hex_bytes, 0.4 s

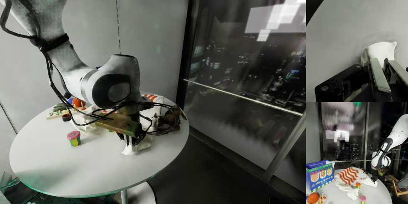R -76 390 383, 1 100 -1, -94 1 35, 12. Camera 426, 2 44 90, 100 -3 0

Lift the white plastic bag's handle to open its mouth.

8048018038068067F8FED
